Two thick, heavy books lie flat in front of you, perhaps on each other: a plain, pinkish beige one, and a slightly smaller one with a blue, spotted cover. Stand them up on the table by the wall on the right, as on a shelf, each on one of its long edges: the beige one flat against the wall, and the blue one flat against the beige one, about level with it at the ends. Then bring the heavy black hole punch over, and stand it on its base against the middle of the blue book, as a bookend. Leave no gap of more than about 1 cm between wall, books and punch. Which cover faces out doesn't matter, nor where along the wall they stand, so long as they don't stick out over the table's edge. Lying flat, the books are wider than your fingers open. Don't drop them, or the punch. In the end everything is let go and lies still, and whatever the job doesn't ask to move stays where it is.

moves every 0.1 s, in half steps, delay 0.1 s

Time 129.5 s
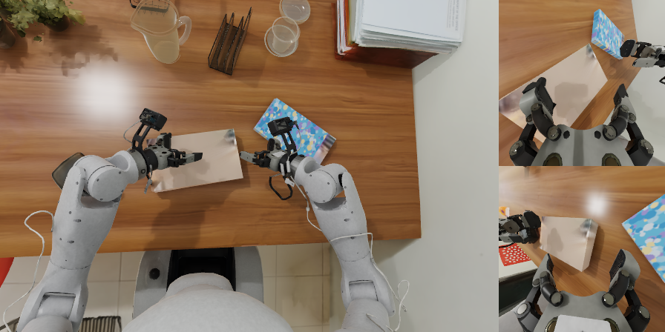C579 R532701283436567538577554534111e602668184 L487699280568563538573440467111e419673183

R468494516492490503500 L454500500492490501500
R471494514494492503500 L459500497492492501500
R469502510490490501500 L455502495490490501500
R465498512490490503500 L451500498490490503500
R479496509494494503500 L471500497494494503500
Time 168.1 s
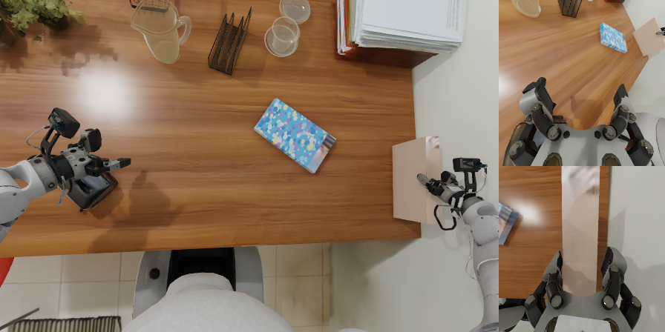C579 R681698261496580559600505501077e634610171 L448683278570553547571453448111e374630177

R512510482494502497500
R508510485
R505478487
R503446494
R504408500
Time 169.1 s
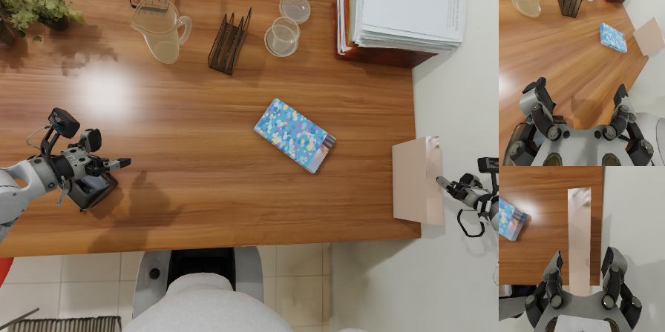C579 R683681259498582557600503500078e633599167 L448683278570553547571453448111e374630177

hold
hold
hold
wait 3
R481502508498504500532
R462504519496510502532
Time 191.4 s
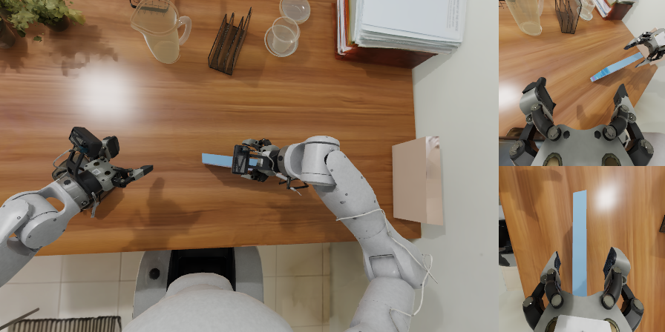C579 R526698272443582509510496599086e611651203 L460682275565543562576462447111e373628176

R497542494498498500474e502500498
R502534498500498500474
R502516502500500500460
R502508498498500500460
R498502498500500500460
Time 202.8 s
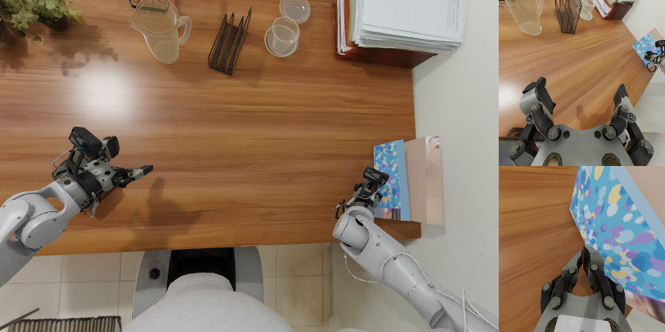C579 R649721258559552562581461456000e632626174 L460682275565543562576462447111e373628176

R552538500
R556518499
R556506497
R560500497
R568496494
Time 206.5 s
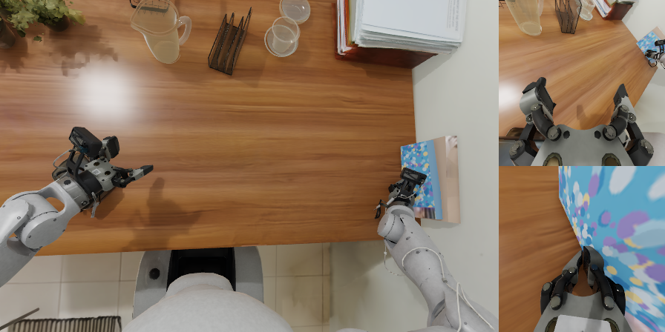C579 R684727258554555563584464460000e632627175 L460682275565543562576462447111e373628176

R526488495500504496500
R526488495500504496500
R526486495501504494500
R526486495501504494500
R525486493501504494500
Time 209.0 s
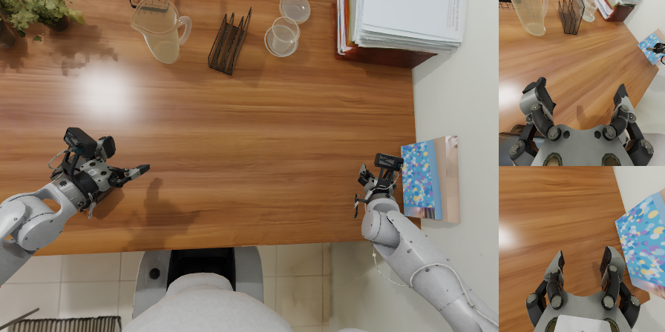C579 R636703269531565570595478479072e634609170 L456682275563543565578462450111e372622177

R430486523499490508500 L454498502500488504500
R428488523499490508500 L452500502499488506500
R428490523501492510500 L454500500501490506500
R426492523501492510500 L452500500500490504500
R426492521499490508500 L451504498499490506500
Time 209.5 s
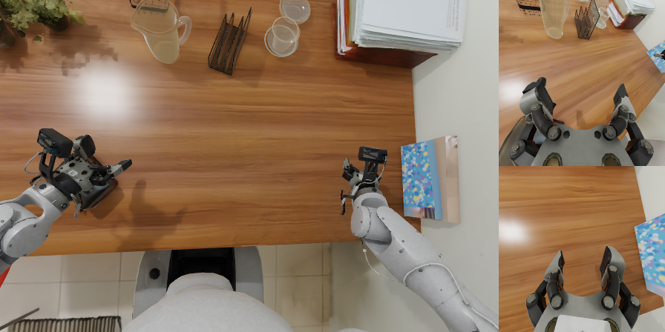C579 R619701274521568571598484486072e634613172 L444679277554543573584464459111e370605182

R424490521501490510500 L451506498497490506500e516420546
R424490523501490510500 L450502500499488506500
R426492521499490508500 L452496502500490504500
R426490523501490510500 L452496502500490504500
R424490523501490510500 L448496504501488506500
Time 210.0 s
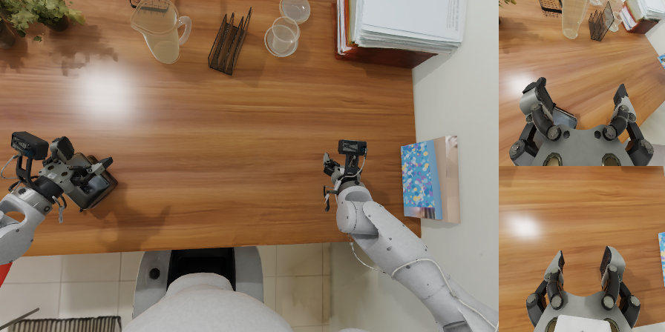C579 R601700279510570571600491495072e633620175 L432680277545545577589467467111e373589190

R426492521499490508500 L448496506501488506500
R424492519501490510500 L448494506502488504500
R424490519501490510500 L446494507502486504500
R426492517499492510500e484548518 L448496506500488504500
R424492517501492510500e482550518 L448494506500488504500
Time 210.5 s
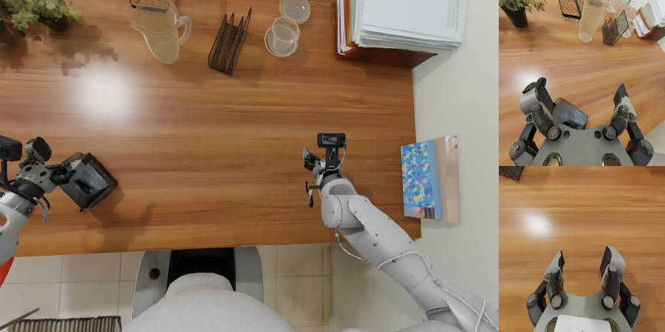C579 R583699284499571571600498504072e630629180 L420679278535545582593470477111e375583191

R421496512499490510500 L446494507502486504500
R425496509497490510500 L448494504502488504500
R425492511499490510500 L448494504500488504500
R423496509501490510500 L446492507501488506500
R425496509499490510500 L448492506503488506500e501492490
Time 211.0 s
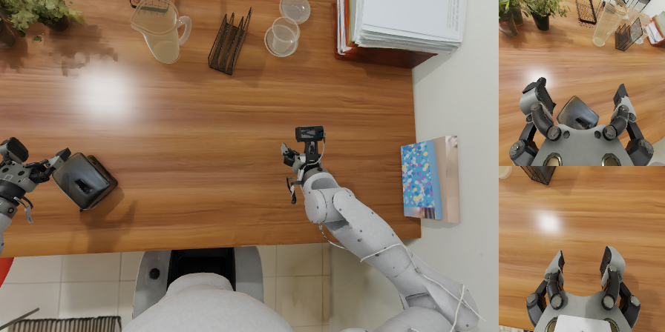C579 R564698286487570570599507512072e626639186 L407678279524546586595473487111e376579191

R424498507499490508500 L448492506502488504500e499496488
R424494507499490508500e468544522 L446494507502486504500
R424498503499490508500e468544520 L448494506502486504500
R424498503499490508500 L448492506500488504500
R423500499497490504500 L446492507500488504500
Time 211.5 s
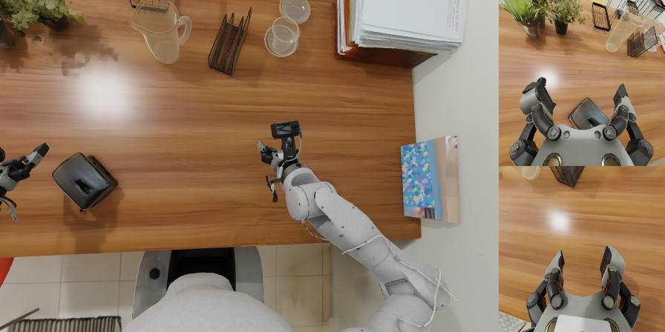C579 R545698287476570567597514520072e619648193 L395676280513545588597475498111e376578189

R424496501498490502500 L446492507502488504500
R423494499498490500500 L446492505502486504500
R423496497496490500500 L446492507500486504500
R423496497498488502500e455532528 L448492506501488506500
R423496495498490502500e452534522 L446492507503488506500
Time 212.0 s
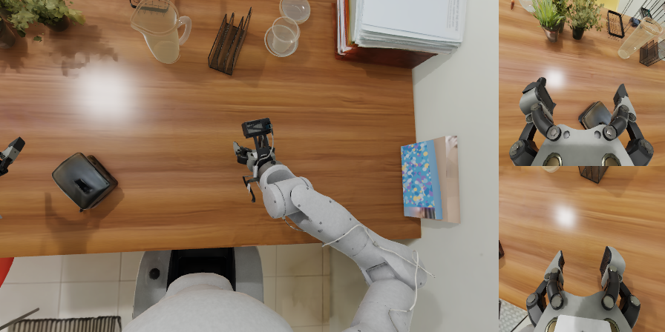C579 R527697287470572563595514529072e610654201 L382675282502545589597478509111e376577189

R422500491496490502500 L446492505502488504500
R422498491498490502500 L448492504502488504500
R424498491498490502500 L448492504500486504500
R424498487496490502500 L446492507500486504500
R426498489498490500500e446526517 L448492506502488504500e495506489
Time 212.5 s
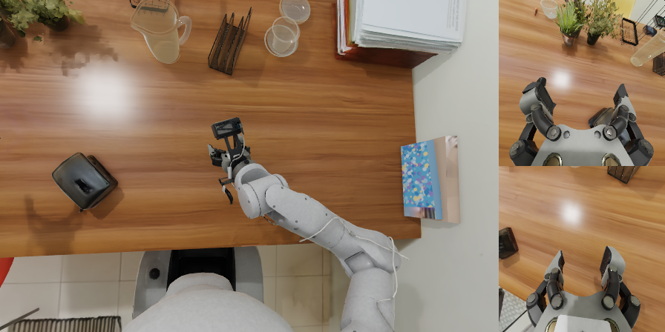C579 R509698285464573558592517536072e598660208 L369674283491544589596480519111e376577188

R426498489498490500500e441528513 L446492505502488504500e494508487
R421500481496490502500 L448494504502486504500
R423500483496490502500 L448492504502486504500
R425500483496490502500 L470496504500492502500
R426498485498490500500e441516509 L488496501
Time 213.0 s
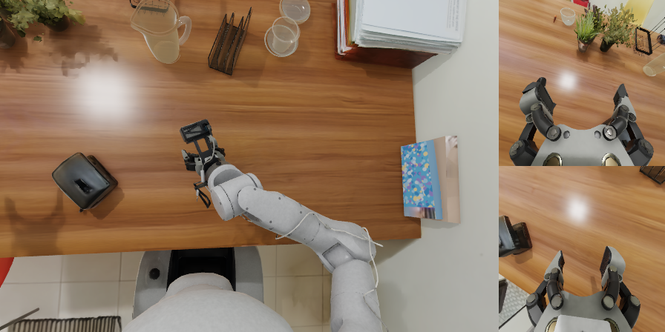C579 R490698281459574553588518543072e585664212 L358673283481542589594483529111e375578187

R426498485498490500500e438518506
R423500481496490502500
R425500483496490502500
R425500483498490502500
R426498485498490500500
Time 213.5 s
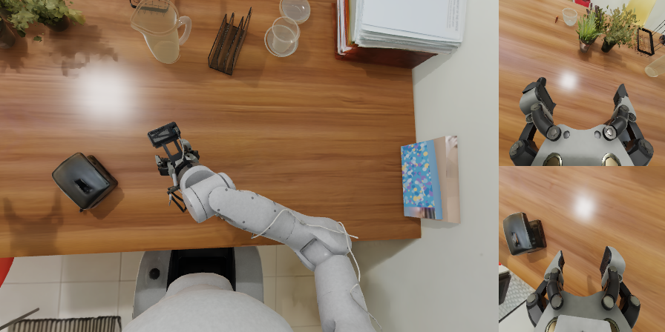C579 R472699278454575547585520550072e571666215 L358672284481542589594483529111e375578187

R424500485498488500500e436506500
R426498485498488502500e435506496
R425502481496492502500
R427502481496492500500
R427500481498490500500
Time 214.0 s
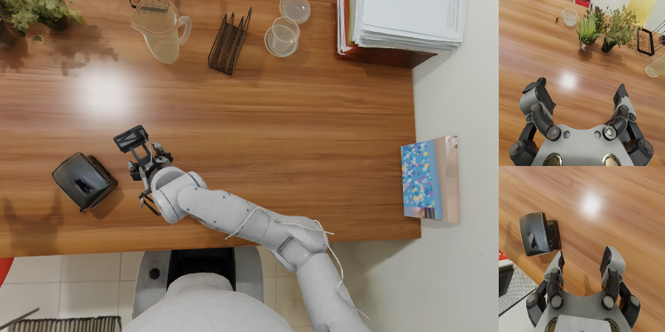C579 R454700274450576541580521556072e556666215 L358672284481542589594483529111e375578187

R427502483498488502500
R425508479498488502500
R429510478498490500500
R431512476496490500500
R431514476496490500500
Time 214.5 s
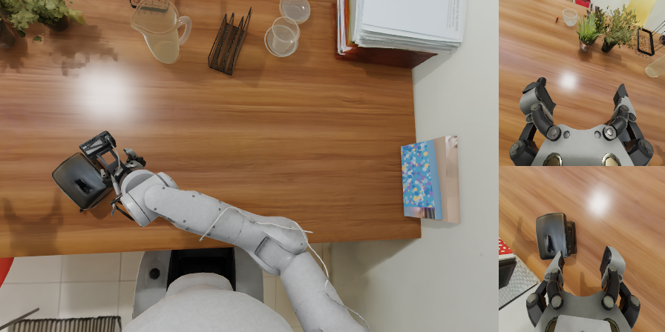C579 R437702269446577535574524563072e543663215 L358672284480542589594483529111e376578187

R437516477498492500500
R458508483
R468508486498494502500
R468512486498494502500
R470512488
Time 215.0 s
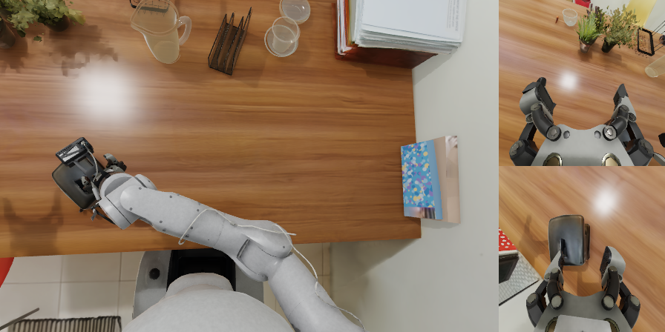C579 R426705265444577531570525566072e534660214 L358672284480542589594483529111e376578187

R474508487498496500500
R478508489e487486508
R483506492e491486509
R488504497502498498500
R488502497
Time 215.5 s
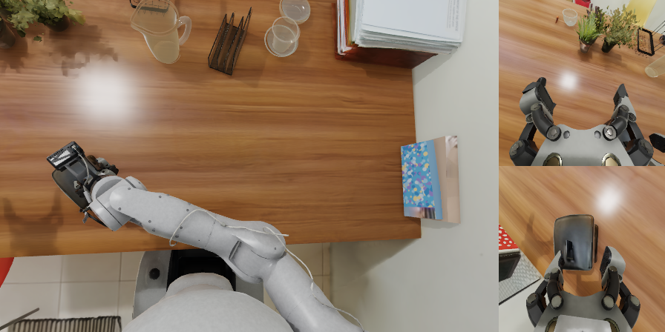C579 R421707263443577528569526567072e530658214 L358672284480542589594483529111e376578187

R488502497502496500500
R485502496
R492502497
R496500498
hold
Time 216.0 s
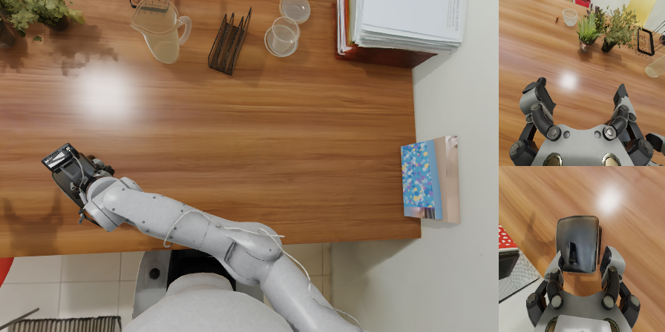C579 R419708262443577528568525569072e528657213 L358672284480542589594483529111e376578187

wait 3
R502522504500504500500
R505548509500508500500
R506562503498506500500
R504556498
R502534496
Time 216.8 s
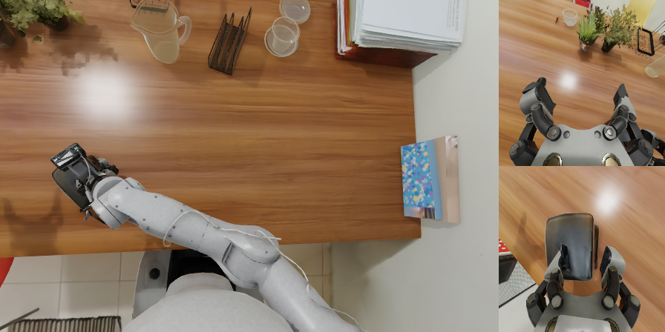C579 R419718264443577530570526567072e526657211 L358672284480542589594483529111e376578187

R500522496
R502522498
R504518500498502498460
R504510500500502498460
R506506503502500498460
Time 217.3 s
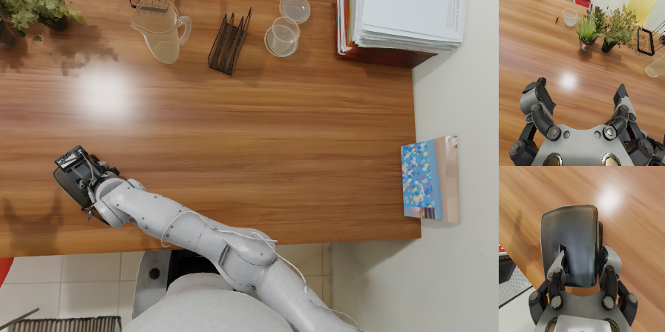C579 R418721263443577530570527566061e525657210 L358672284480542589594483529111e376578187

R506506503500500498460
R506506503500500498460
R506498503
R506488503
R504470503
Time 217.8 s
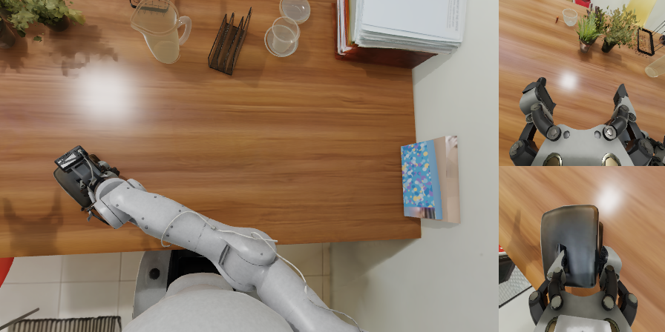C579 R419721263444578529571526566060e526657211 L358672284480542589594483529111e376578187

R498452502
R490456501
R486472502e504492514
R492486503e503492512
R495488505
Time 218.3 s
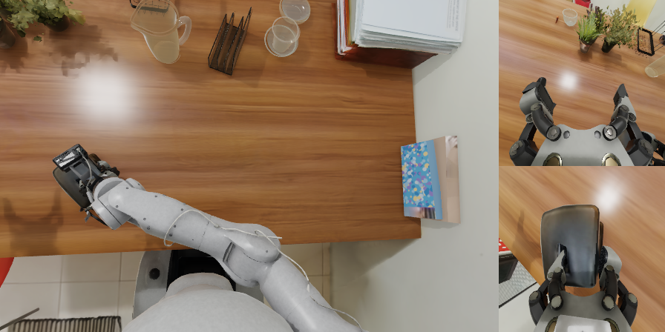C579 R420716263445578529571525566060e527657213 L358672284480542589594483529111e376578187

R492488503
R490486499
R492488499
R494490499
R496494500
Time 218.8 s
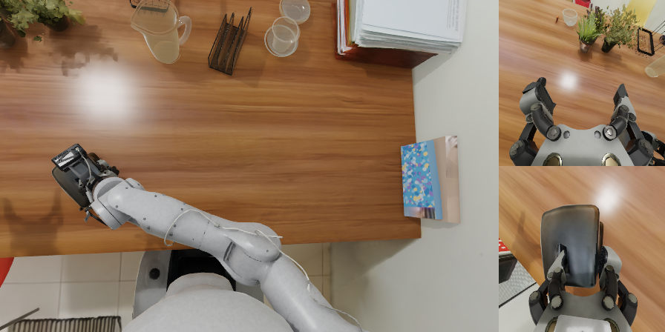C579 R420715263444577530571525566060e528657213 L358672284480542589594483529111e376578187

R498496500
hold
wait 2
R526496515500508500490
R554492528500514500490
R555498525500512500490
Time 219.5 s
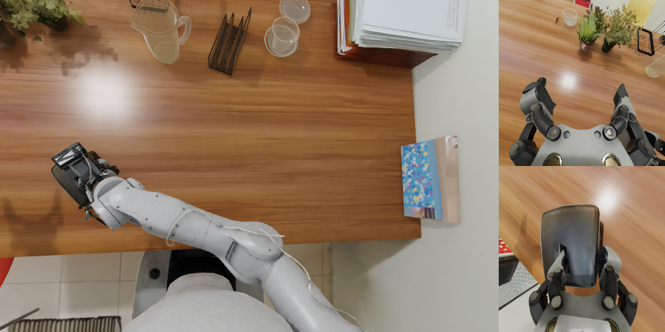C579 R424713266445577533573526563060e531658214 L358672284480542589594483529111e376578187

R559504525500512498490
R563500524500514498490
R572498529500516500490
R574500527500516500490
R576500525500516498490
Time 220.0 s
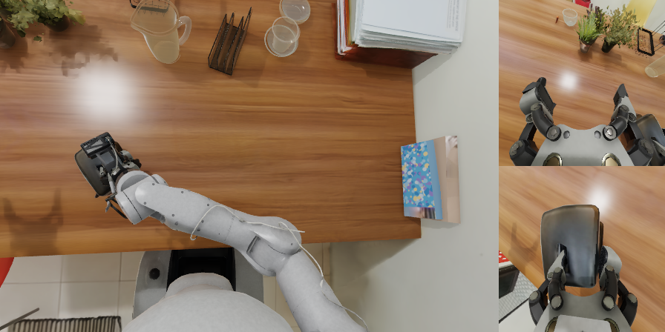C579 R439711272449577539580526553060e544663216 L358672284480542589594483529111e376578187

R576500525500516498490
R575500523500516500490
R577502521500516500490
R577504519498516498490
R579504519498516498490e541522477
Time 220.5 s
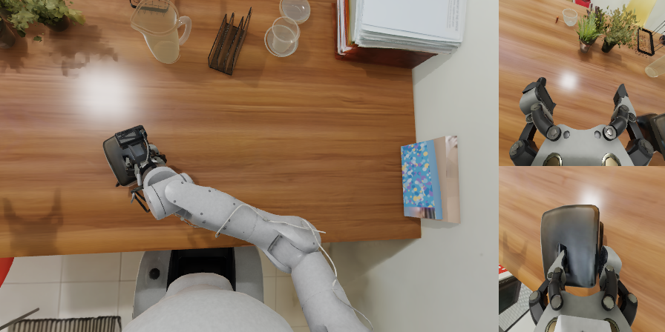C579 R457710277455577546587526541060e556666215 L358672284480542589594483529111e376578187

R579504519500516498490e541526469
R576506513498516500490
R576506509498516500490
R580506512500516498490
R580506510500516498490e534520462
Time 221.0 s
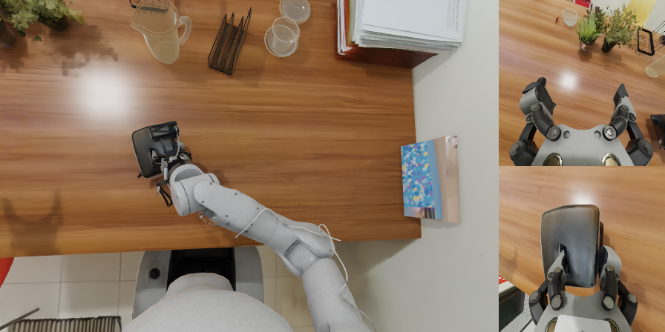C579 R475710281462577551592526529060e567670209 L358672284480542589594483529111e376578187

R580506512500518498490e529522454
R577508507498518500490
R577508507498516500490
R580506510500516498490
R580504510500516498490e519516455
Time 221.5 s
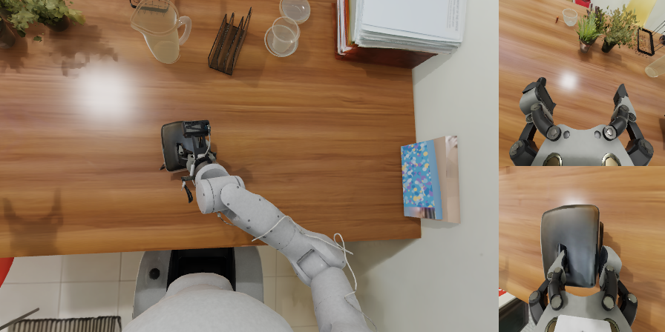C579 R494710284470577556595526516060e575673201 L358672284480542589594483529111e376578187

R578504511500516498490e510520450
R575508505498518500490
R575506503498516500490
R579506506498516500490
R581504506500516498490e506512453
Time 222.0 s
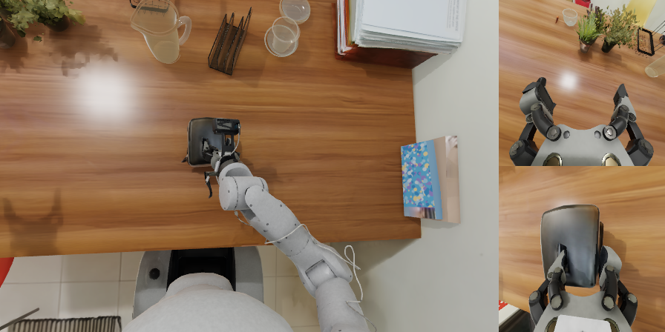C579 R513710287477577560596527503060e579676193 L358672284480542589594483529111e376578187

R581504502500518498490e495516446
R574508497498518502490
R572506495498516500490
R580506496500516498490
R578504496500516498490e495508456
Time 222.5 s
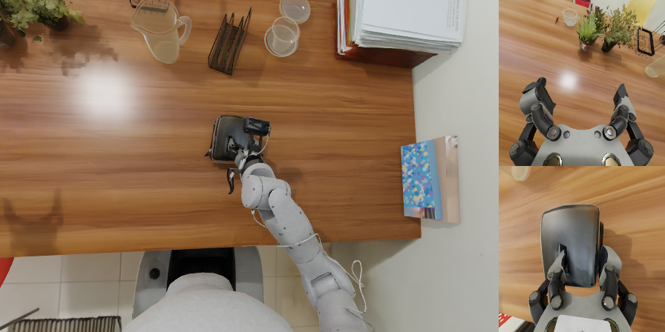C579 R532710287486577563596527489060e582678183 L358672284480542589594483529111e376578187

R578506493498518498490e484512452
R573506489498520502490
R571506489498518500490
R577506489500522498490
R579504488500526498490e473508461
